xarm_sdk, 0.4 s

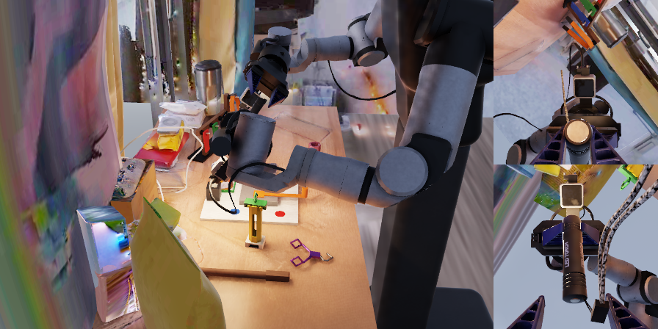R 349 -34 267, 17 98 -13, -80 6 -60, 49. L 383 45 230, 14 -93 -34, 81 -8 57, 20. Camera 296 1116 759, 7 -86 -51, -100 -7 0
right.set_servo_cartesian([349.2, -33.8, 266.6, -102.6, 52.4, -19.9])
right.set_gripper_position(404)
left.set_servo_cartesian([382.7, 45.4, 230.5, 120.3, 48.3, 32.1])
left.set_gripper_position(165)

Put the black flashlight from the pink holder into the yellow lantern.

right.set_servo_cartesian([350.9, -19.5, 265.6, -101.5, 52.3, -18.9])
right.set_gripper_position(56)
left.set_servo_cartesian([382.7, 45.5, 230.3, 120.3, 48.3, 32.1])
left.set_gripper_position(0)
